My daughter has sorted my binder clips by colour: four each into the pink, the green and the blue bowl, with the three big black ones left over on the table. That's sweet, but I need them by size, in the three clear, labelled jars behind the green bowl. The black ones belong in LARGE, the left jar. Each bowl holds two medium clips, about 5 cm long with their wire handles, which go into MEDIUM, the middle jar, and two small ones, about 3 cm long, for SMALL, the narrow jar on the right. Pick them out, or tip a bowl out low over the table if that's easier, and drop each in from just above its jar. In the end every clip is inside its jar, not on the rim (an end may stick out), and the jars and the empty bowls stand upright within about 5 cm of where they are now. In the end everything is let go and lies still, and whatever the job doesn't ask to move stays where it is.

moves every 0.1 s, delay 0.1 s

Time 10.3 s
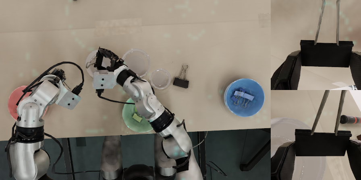C591 R468657277427542555525442577063e528637214 L433663260474594523433499425050e435618206

R501503500
hold
hold
hold
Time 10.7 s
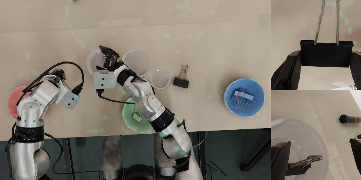C591 R469657277428542555525442578065e528637214 L433663260474594523433499425050e435618206

hold
hold
R507497498500497496476
R515495496501494491476
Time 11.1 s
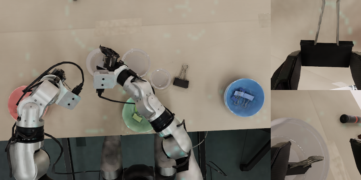C591 R469658277428544554524443579054e530636214 L433663260474594523433499425050e435618206

R531490492502486482488 L503498501501497496490
R542489486502480475500 L505495502503494491490
R552492483502476470500 L512489504506487482490
R553497480501474468500 L516485505509482475490
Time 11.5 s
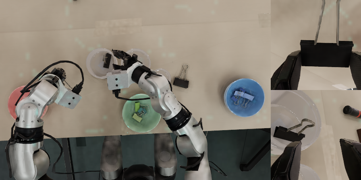C591 R485654274433561541493439579042e540631216 L435661261481595524439508421050e434619205

R555501480501473467500 L522485507511479470490
R559503481501474467500 L525485508512477467490
R562505483500475467500 L528487510513477466490e489503487
R564504484500475467500 L528487511513476466490e489505487
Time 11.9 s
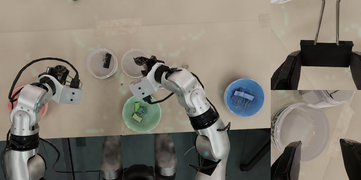C591 R503653269449582525450447569042e548624217 L442657263505594535466534413050e431620202

R565505484500475466500 L529492511512476467490
R567507484500475466500 L530496511511477467490
R562515484500477467500 L529494512513476467490
R558522485500478469500 L529495512513476467490
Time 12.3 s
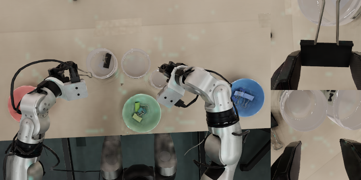C591 R527655264483597515413478543042e551617217 L454656268530578556515554417050e429626197

R544524488500483475500 L527496512513476467490
R533524491500487481500 L525496512513476468490
R519521496500493490500 L519497511512478472490
R511518500500497495500 L515498510511481476490
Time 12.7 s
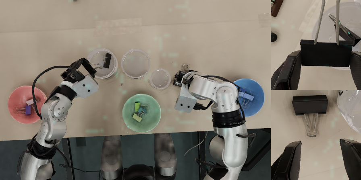C591 R539663261504599516403500525042e553617216 L464657272538554575557550435050e431636195

R506511501 L508497507509486484490
R506506500 L504497504506491490490
R505503500 L500496502504495496490
R504502499 L500498500502498499490
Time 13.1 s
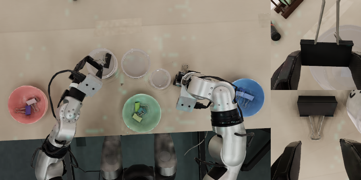C591 R539665261505599516403501524042e553618216 L467657274535542584573544448050e435643194

R504502499
R504501499
R503501499
R502501500
